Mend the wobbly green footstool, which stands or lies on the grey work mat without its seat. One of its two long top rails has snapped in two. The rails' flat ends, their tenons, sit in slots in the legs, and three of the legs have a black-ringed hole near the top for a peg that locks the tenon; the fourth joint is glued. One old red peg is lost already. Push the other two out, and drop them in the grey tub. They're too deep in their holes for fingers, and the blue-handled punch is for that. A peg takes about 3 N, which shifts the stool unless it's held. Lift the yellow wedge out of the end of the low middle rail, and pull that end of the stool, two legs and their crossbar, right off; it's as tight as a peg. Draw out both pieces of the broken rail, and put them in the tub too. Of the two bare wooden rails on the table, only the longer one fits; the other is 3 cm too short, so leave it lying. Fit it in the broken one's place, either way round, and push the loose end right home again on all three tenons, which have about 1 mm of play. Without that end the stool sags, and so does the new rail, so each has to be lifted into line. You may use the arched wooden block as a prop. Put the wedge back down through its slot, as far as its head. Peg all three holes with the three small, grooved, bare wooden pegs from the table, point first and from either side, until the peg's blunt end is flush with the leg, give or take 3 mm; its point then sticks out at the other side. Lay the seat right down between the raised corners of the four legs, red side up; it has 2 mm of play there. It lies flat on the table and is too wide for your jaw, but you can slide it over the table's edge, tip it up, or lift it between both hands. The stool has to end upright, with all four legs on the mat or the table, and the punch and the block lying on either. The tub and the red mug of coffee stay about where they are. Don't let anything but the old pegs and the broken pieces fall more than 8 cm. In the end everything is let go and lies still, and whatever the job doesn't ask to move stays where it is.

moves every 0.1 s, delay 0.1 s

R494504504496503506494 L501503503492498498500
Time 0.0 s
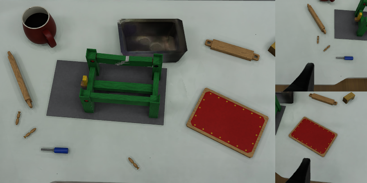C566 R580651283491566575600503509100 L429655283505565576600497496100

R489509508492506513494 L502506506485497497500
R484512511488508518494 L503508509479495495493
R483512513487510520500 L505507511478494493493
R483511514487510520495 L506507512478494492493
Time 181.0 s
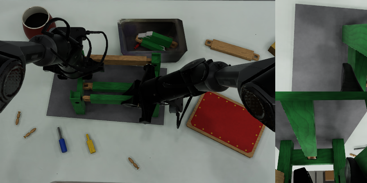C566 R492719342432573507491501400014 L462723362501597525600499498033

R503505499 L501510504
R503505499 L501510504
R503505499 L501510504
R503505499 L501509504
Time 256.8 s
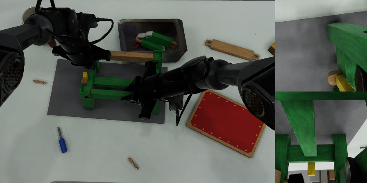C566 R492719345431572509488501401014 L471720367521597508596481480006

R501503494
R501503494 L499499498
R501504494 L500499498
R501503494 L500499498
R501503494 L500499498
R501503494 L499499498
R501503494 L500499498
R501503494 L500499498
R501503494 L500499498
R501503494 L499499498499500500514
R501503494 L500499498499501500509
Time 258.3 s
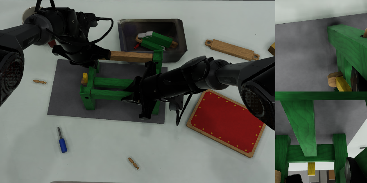C566 R492719344431572509488501401014 L471720367521597509596481480014

R501503494
R501503494
R501503494
R501503494 L500500496501496500500
R501503494 L500500493502492500500
R501503494 L499500491502488500500
R501503494 L501502487501487500500
R501503494 L502504487499491500492
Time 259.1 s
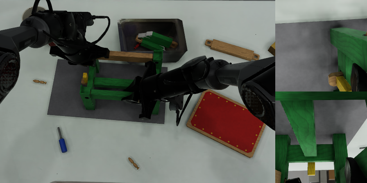C566 R492719344431572509489501401014 L470718367521597516597481487014

R501503494 L504506488498496501492
R501504494 L503506490497499501500
R501503494 L501507490497500501500
R501503494 L501507490496500501500
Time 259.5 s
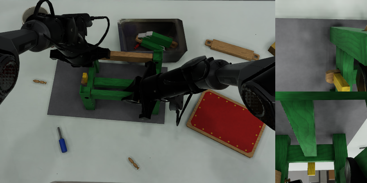C566 R492719344431572509489501401014 L470717367520596519598482492003

R501503494 L502507490496500501500
R501503494 L502507491496500501500
R501503494 L501507491496500500500
R501503494 L500506496497500500500
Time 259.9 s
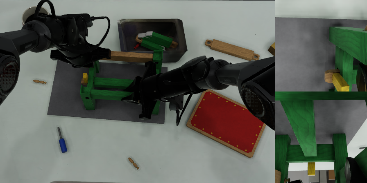C566 R492719344431572508489501401014 L470717366519596519598482493002

R501504494 L498506501
R501504494 L498505502
R501503494 L498505505
R501503494 L498505507
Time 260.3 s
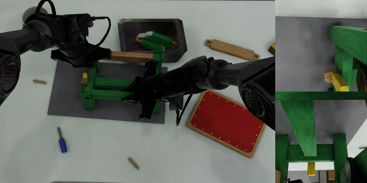C566 R492719344431572508489501401014 L471718366519597518598482493002

R501503494 L498505507
R501503494 L498505510
R501504494 L498505513
R501503494 L498505513
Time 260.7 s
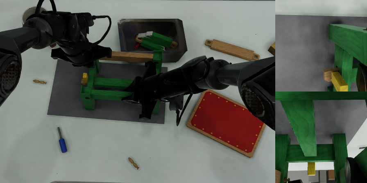C566 R492719344431572508489501401014 L471718366519597514598482493002

R501504494 L498505513
R501503494 L498505513504499500500
R501503494 L498505513504498500500
R501503494 L498505513504498500500
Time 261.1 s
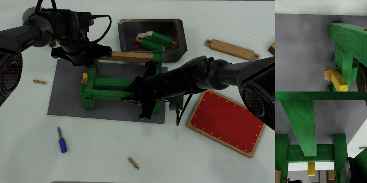C566 R492719344431572508489501401014 L471718366519597513598482493002

R501503494 L498505513504499500500
R501503494 L498505513504499500500
R501503494 L498505513504499500500
R501503494 L498505513504499499500
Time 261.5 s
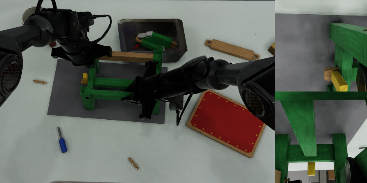C566 R492719344431572508489501401014 L471718366519597512598482493002

R501504494 L498505513504499499500
R501504494 L498505513504499500500
R501503494 L498505513504499500500
R501503494 L498505513504498499500
R501503494 L498505513504499499500
R501503494 L498505513504499499500
R501504494 L499506509504499500500
R501503494 L501506505504499499500
R501503494 L501506501504499499500
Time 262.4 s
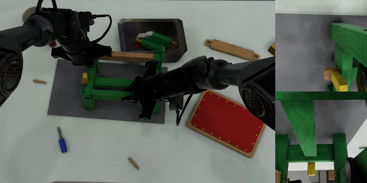C566 R492719344431572508489501401014 L471718366519597512598482493002

R501503494 L502507498504499499500
R501504494 L502507494
R501503494 L502507491
R501503494 L502507491
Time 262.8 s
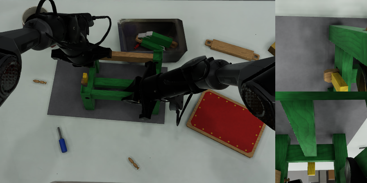C566 R492719344431572508489501401014 L471718366519597517598482493002

R501503494 L502507491
R501504494 L502507493
R501503494 L502507493497501500500
R501503494 L501507494497500500500
